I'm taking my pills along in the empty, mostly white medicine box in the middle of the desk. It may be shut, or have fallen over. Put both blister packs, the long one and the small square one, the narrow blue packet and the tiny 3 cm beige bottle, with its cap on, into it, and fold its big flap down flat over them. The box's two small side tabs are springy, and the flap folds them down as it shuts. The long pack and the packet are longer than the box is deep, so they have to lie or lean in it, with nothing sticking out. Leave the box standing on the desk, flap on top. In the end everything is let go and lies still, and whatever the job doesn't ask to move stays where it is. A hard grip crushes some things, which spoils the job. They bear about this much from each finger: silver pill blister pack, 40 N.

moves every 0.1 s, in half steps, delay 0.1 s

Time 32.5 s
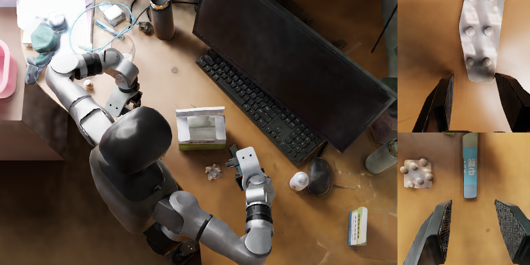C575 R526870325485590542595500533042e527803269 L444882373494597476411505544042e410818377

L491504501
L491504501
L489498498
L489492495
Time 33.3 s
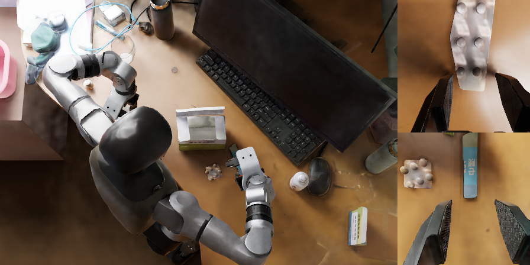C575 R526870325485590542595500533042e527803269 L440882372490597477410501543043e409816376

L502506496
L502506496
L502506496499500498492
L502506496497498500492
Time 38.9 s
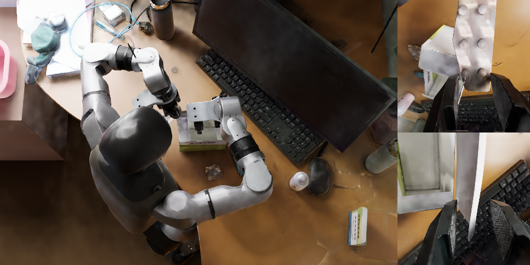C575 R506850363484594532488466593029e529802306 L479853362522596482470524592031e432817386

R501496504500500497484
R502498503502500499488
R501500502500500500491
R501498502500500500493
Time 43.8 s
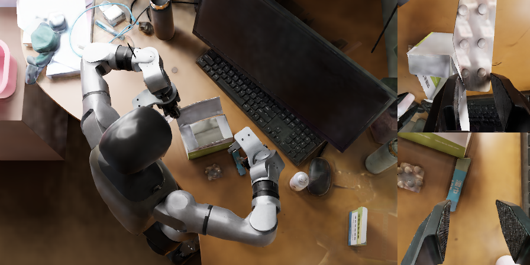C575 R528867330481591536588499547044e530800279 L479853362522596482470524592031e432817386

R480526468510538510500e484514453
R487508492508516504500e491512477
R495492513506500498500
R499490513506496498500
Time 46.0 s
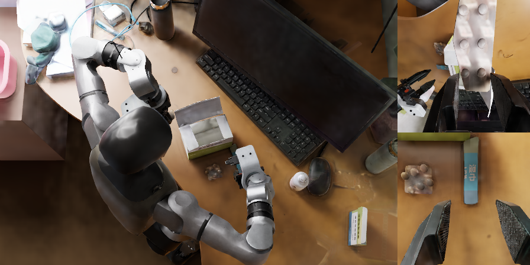C575 R526870326484589543595502532044e527802271 L476837353529594480476527593031e431805386

L633492495527488476490e619486500
L644512500543482475490
L626526502548484474490
L605526517549484473490
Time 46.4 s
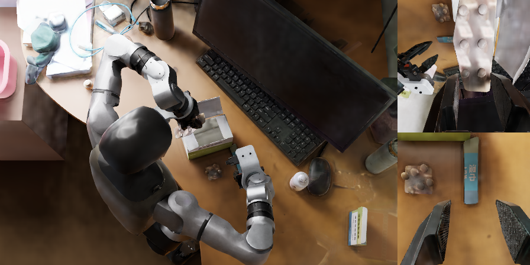C575 R526870326484589543595502533044e527802271 L498836350541591495478516596031e450804386

L561514521532488480490e539490483
L531500513518494487490e516484491
L511494509505496494490
L506496498
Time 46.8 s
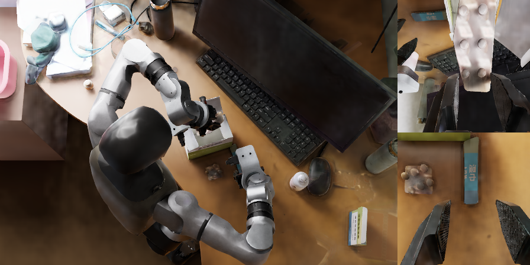C575 R526870326484589543595502533044e527802271 L507839352549586513472501596031e458804383

L506494498
L507494500
L506494498
L504496499
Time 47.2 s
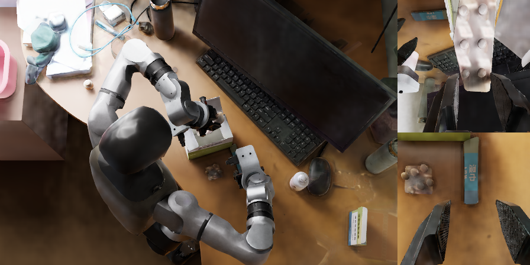C575 R526870326484589543595502533044e527802271 L508839352550586513473501596031e459804383

L502496499
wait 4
L499512498500502500490
L499526498
L499552498
L499568498e497520502
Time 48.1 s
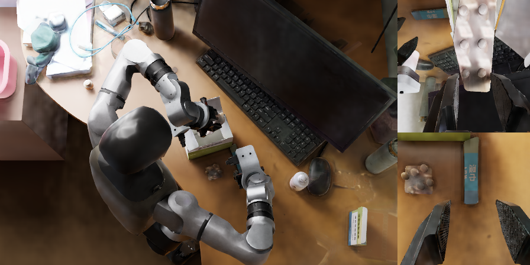C575 R526870326484589543595502533044e528803271 L508841352551585513473501596031e459805383

R496522508 L494578499e495524503
R493544515499500498500 L487582499
R495552518 L481582497
R504548512 L478578493
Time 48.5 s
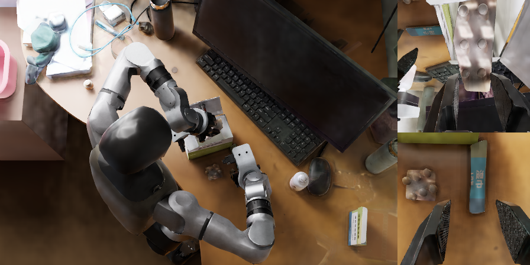C575 R523875328482588543594503534044e529805273 L507854352550586513473501596031e458810383

R504536509 L480560492
R505530507 L483546493
R507518503 L489526495
R506510498 L494514495
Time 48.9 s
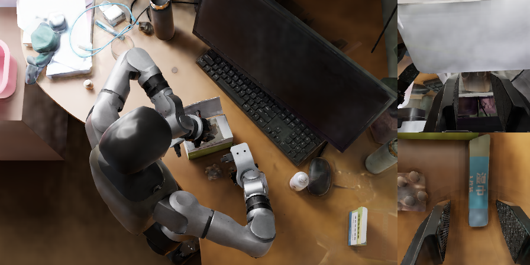C575 R523881330483589543594502533044e530810276 L504864351551585514472501596031e456817383

R505504497500500497492 L495506496500504500514
R503502498499500498492 L494506495500504500505
R503502498499500498484 L494506495
R503500498499500498484 L492506496e501494502
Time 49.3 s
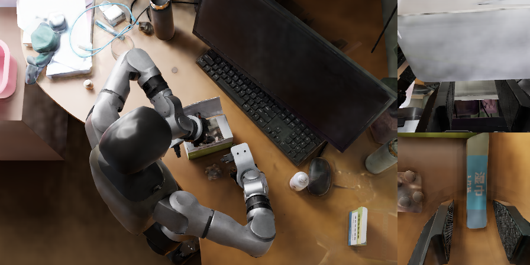C575 R523882331484589543594501533032e530810277 L504864351552585514474501596036e456818383

R503500498499500498484 L496504498e503492500
R503500498500500500485
R502500499500502500487
R502500499500502500487
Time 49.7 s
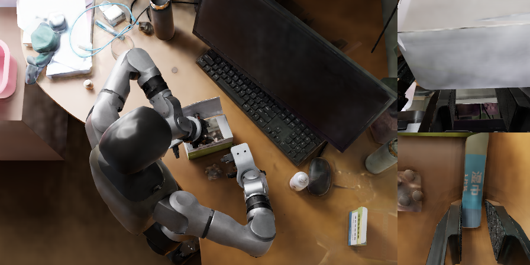C575 R523882330484589543594501534021e530810277 L504865351551585513474500597036e456817383

R502500499500502500492
R500500497500500500492
R499500498500500500492
hold
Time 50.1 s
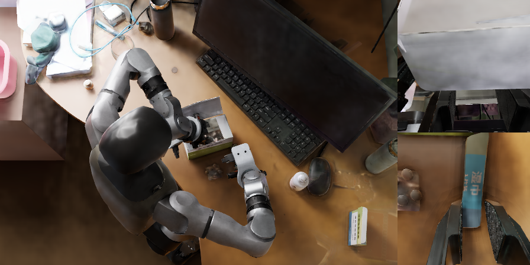C575 R524882330484589543594501533021e530809276 L504865351551585513474501597036e456816383

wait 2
R501472492497492500490 L500464500
R505442482496486498490 L498430501
R505414469491452487490 L488392504495496503500
R502406464486420480490 L476378507493492507500
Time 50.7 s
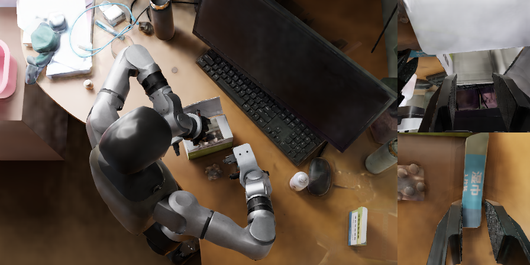C575 R525875328483590541592500538021e529806275 L504857351552584514474500597036e455811384

R493404480484398474490 L452388522488488511500
R487410495484392474490 L430408532482488513500
R470410533486388476490e517496552 L401446554474480518500e364454504
R458408566487388475490e524502590 L387472562469478522500e350474488
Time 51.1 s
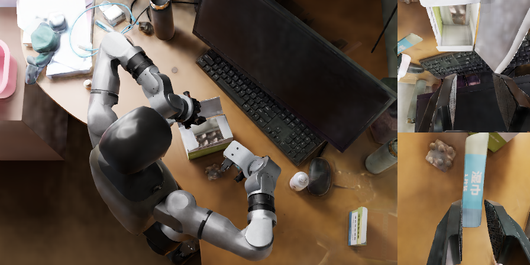C575 R523858326476595521555496583021e528798276 L495838358547587514464504593036e444799385

R447422605489392466490 L373512569463470531500
R444436622492398457490 L373536569458466534500
R446468611496416459490 L373556569455456536505
R459488592500434461490 L374568568455450536505
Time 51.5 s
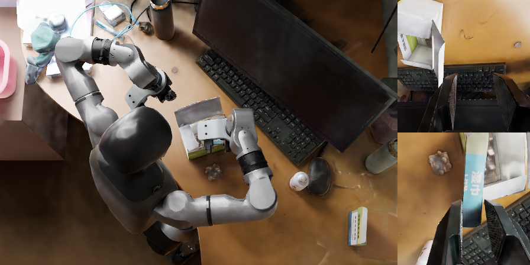C575 R511846343487599500488498599020e530797298 L473840372529596504443514581036e420796381

R483498553501466477490 L372576565455442534506
R498496526502486489490e481474525 L369578564457436533500
R510494508e491468501 L361576560461430532505
R502496503 L357572553465426530500
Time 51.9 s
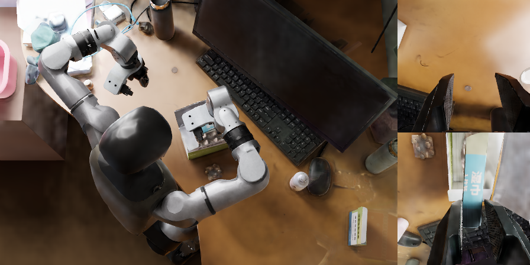C575 R508846351501600499466501594020e526795311 L449854385510598483413517546044e411796376

L347562546475422527500
R501496504 L339556539484420526500
R500494507e491478501 L355542526493430525500
R499494506e490474502 L369532518497440524500
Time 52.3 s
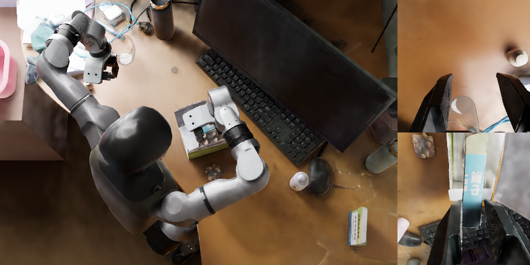C575 R508846351501600498467502594020e525793311 L428863391507597475401509507045e410797375

L418516508499464516500
R500506497 L451508503498482511500
L481502497499494506500
L484502494497496507500
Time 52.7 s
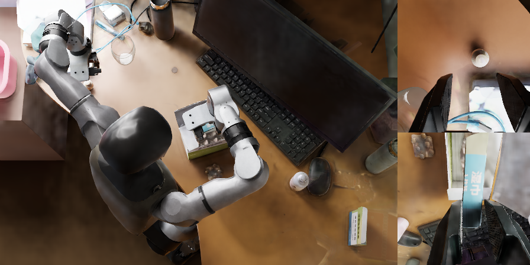C575 R508846352500600498467502594020e524790311 L416866393505597476401503488045e410798375

L484502494499496506500
L485502496498496504500
L489502495
L489500498
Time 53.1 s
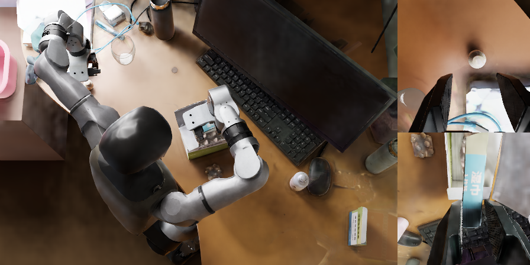C575 R508846352500600499467501594020e524790311 L415866393504597476401501487045e410798375

L495500496
L496500498
hold
hold
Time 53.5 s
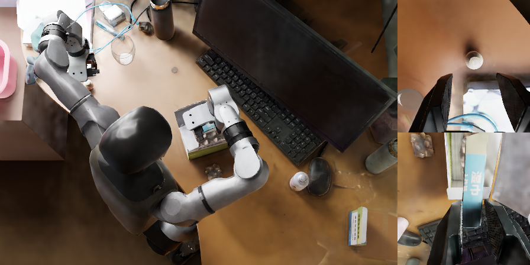C575 R508846352501600499467501594020e524790311 L415866392504597475401501487045e410798375

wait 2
R503522498502502499490
R507546495500504497490
R494562492
R483564490
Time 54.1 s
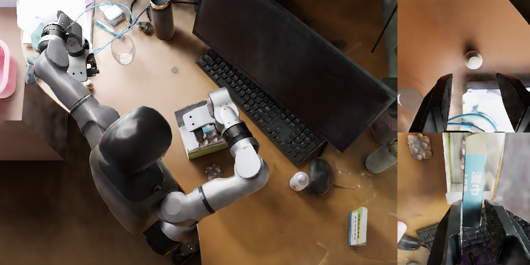C575 R508850351500600499468501595020e524792311 L414866392504597475401500487045e409798375

R479564490
R484566491
R494566495
R499566498
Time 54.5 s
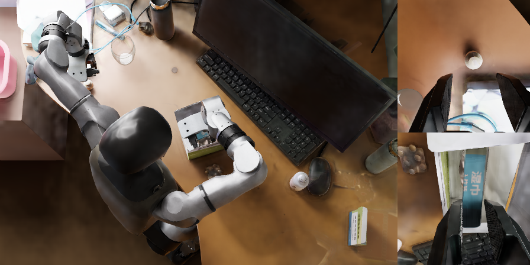C575 R504863350500600498468502595020e524798314 L414866392504597475401500486045e409798375

R503554498
R506544501
R506524501
R503512500
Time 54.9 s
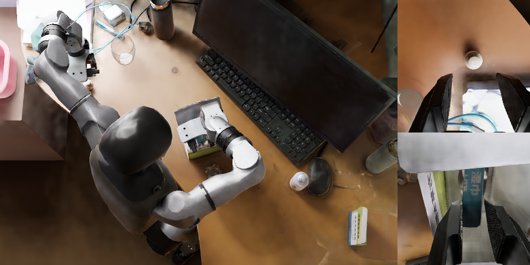C575 R504871350501600499468501595020e524802316 L414866392504597475401500486045e409798375

R504502499502500499514
R502502499500500500506
hold
R502502496
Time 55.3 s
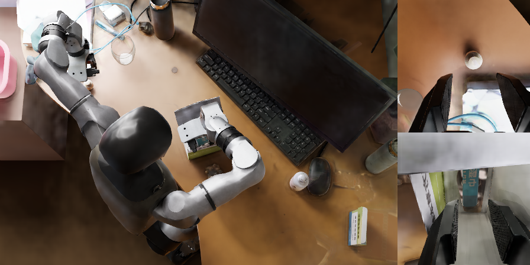C575 R504871350501600499468501595028e524803316 L414866392504597475401500486045e409798375

hold
hold
hold
hold
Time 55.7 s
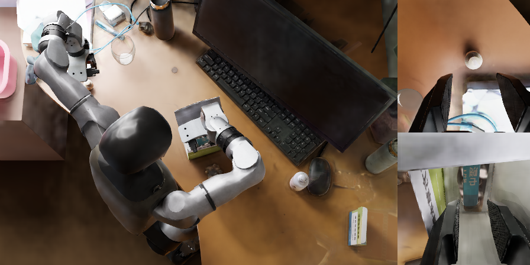C575 R505871350501600499469501595026e524802316 L414866392504597475401500486045e409798375

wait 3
R500468500
R498436501
R497410500e507462478
R491406497e506464477
R500422478501498509500
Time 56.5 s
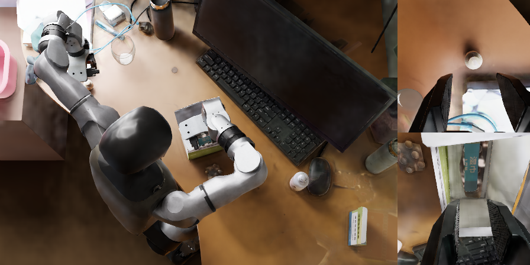C575 R506861350502600499470501595026e525797313 L414866392504597475401500486045e409798375

R506436464501498512500
R514474429500496517500
R516498408499494520500
R509530401498494518507
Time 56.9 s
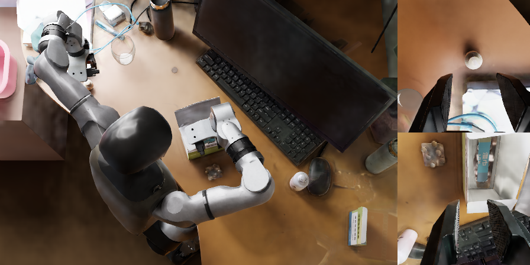C575 R510852341496600500471499596026e528794302 L414866392504597475401500486045e409798375

R499550408498492514507
R488570433495492511519
R484580453493496507516
R483574480492498506515
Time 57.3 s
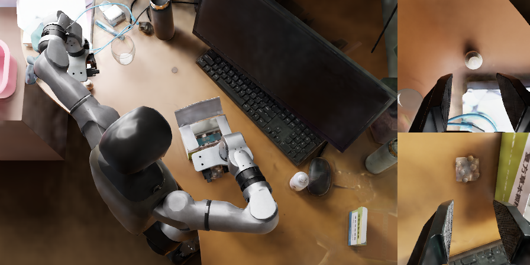C575 R510861327487599498470498596042e531797288 L414866392504597475401500486045e409798375

R489564495493500505508
R497538502
R501518502
R500504500
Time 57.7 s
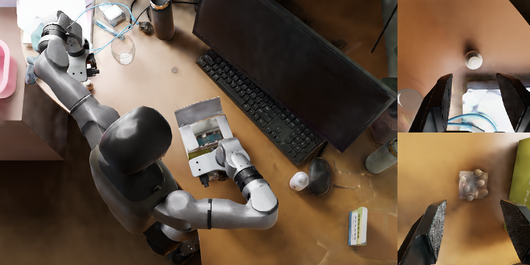C575 R508870325485599495469500595053e532803291 L414866392504597475401500486045e409798375

R498502497
R496502498e500510497
R496502498e500510497
hold
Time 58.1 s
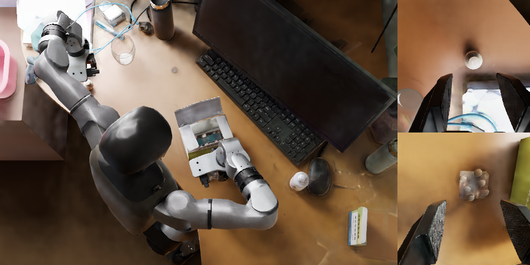C575 R508870325484599494470501595053e532803291 L414866392504597475401500486045e409798375

R502498503
hold
hold
hold
hold
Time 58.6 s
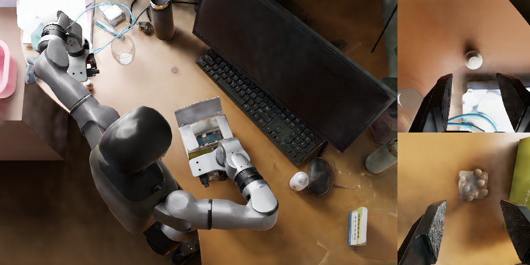C575 R508870325484599495470500595053e532804291 L414866392504597475401500486045e409798375

hold
R497524502498502501500
R495550503
R495558503498504501500
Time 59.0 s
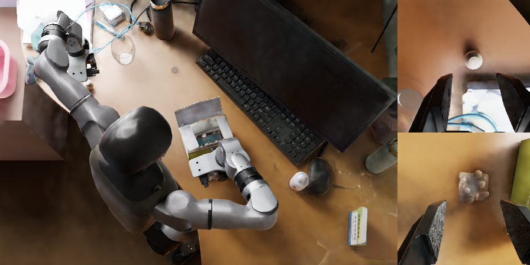C575 R507872325484598494469501595053e532805291 L414866392504597475401500486045e409798375

R500552500
R502540499
R500534497
R500520497
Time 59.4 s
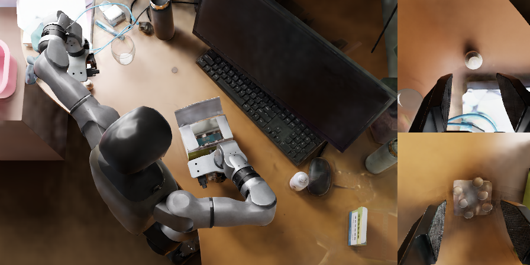C575 R507881326483598494471501596053e532810294 L414866392504597475401500486045e409798375

R500510497
R500506497499502498492
R500506497499502498492
R498504497500500500484
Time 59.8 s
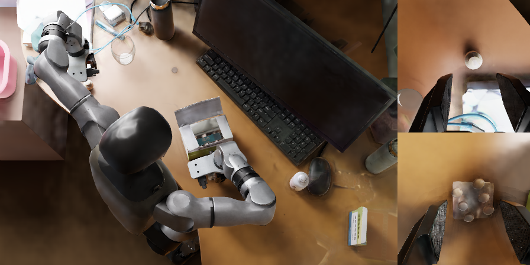C575 R507882326483598494471501596049e531811294 L414866392504597475401500486045e409798375

R499506496498500501484
R499506496498500501484
R499506496500502500484
R498506497500502500492
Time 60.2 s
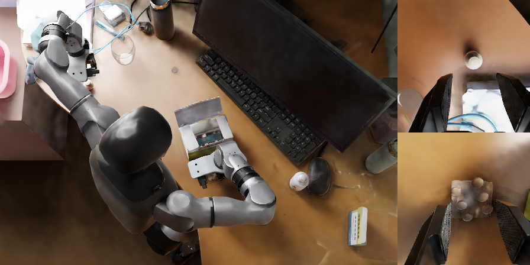C575 R507882326484598494471501596041e531811294 L414866392504597475401500486045e409798375

R498506497500502500492
R499506496498502501492
R498506497
R498506497
R497504495
R498480494500496500490
R499456491500490500490
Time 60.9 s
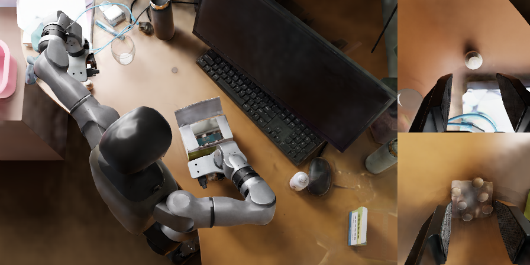C575 R507882326484599494471501596041e531809294 L414866392504597475401500486045e409798375

R501420492500458497490
R497398495502430496490e501452487
R495388506504410495490e498452501
R494386519507404495490
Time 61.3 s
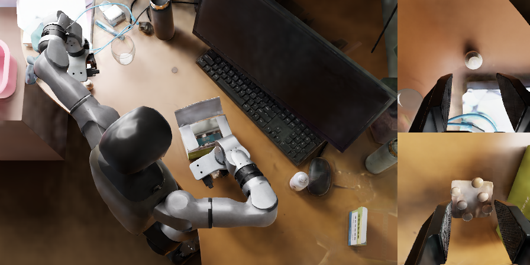C575 R509868326489599492447501585041e532803294 L414866392504597475401500486045e409798375

R491400543508410497490
R483420556506420498490
R473454577507424500490
R472476593510424498490
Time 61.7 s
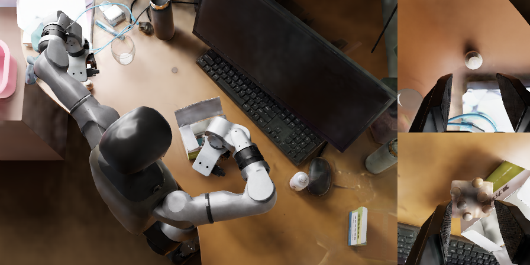C575 R507853334497600493411501545041e529797301 L414866392504597475401500486045e409798375

R476498588512432499490
R484508579512442496490e460510572
R493506546509466499490e476502539
R502502520505486497490
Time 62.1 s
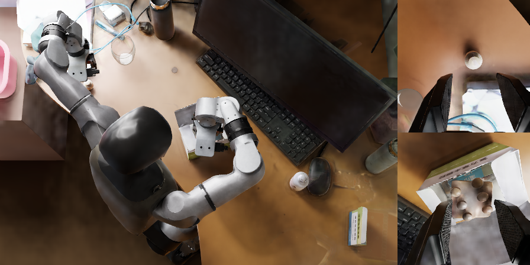C575 R502853348499600498400500506041e524799316 L414866392504597475401500486045e409798375

R509498503
R506498501
hold
hold
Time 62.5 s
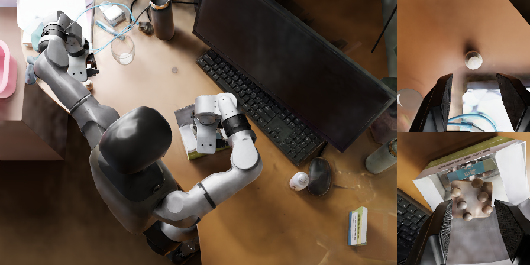C575 R502853350501600499400501503041e522799318 L414866392504597475401500486045e409798375

hold
hold
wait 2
R500522500
R501546502501500502490
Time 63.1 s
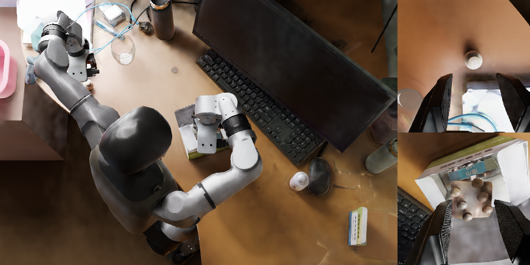C575 R503853350501600499400501503041e522800317 L414866392504597475401500486045e410798375

R502566503 L499526496
R499570506 L499550491500500503500
R500570507 L498562490
R500570507 L499558491
